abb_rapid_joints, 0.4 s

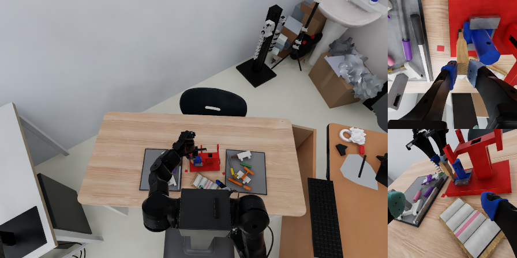R joints -27 10 -18 77 13 19 38, 184 -38 112, 88 45 -11, 37 -82 -44, 94. L joints -58 -6 58 40 -58 31 82, 331 59 95, -18 -8 -98, 7 -100 7, 13. Camera -111 17 1246, 47 2 -88, 2 -100 -2
T_ROB_R: MoveAbsJ [-27.2,10.2,-17.9,77.1,13.4,18.9,37.7], vmax, fine, tool0;
T_ROB_R: g_MoveTo 93.6;
T_ROB_L: MoveAbsJ [-57.9,-5.9,58.0,40.2,-58.3,30.8,81.7], vmax, fine, tool0;
T_ROB_L: g_MoveTo 12.7;

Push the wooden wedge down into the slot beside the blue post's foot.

T_ROB_R: g_MoveTo 94.8;
T_ROB_L: MoveAbsJ [-58.6,-5.0,57.6,38.1,-58.4,29.8,81.1], vmax, fine, tool0;
T_ROB_L: g_MoveTo 0.0;
